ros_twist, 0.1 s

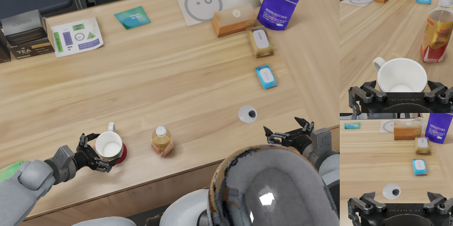R 298 -285 162, 74 10 -67, 11 -99 -3, 102. L 350 240 70, 39 -66 -65, -87 -50 0, 101. Camera -23 119 1288, 34 -7 -94, -19 -98 0

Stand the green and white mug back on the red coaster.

right_twist: {linear: {x: 0.000, y: 0.000, z: 0.000}, angular: {x: 0.00, y: 0.00, z: 0.00}}
right_gripper: {position: 0.102}
left_twist: {linear: {x: -0.018, y: 0.031, z: 0.044}, angular: {x: 0.00, y: 0.00, z: 0.00}}
left_gripper: {position: 0.102}
